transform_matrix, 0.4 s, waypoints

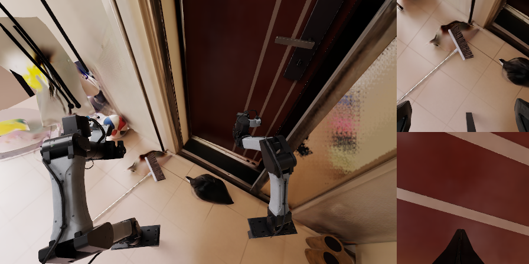R 579 -307 580, 88 -48 0, -16 -30 -94, 0. L 270 369 703, 49 1 -87, 3 -100 1, 98. Camera -91 27 1242, 63 -3 -78, -7 -100 -1
right matrix: -0.454 -0.162 0.876 0.579 -0.824 -0.297 -0.482 -0.307 0.338 -0.941 0.001 0.580; gripper: 0.000
left matrix: 0.871 0.030 0.490 0.270 0.030 -1.000 0.008 0.369 0.490 0.007 -0.872 0.703; gripper: 0.098

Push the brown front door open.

right matrix: -0.450 -0.185 0.874 0.575 -0.823 -0.295 -0.486 -0.306 0.347 -0.938 -0.020 0.568
left matrix: 0.871 0.030 0.490 0.270 0.029 -1.000 0.008 0.369 0.490 0.007 -0.872 0.703
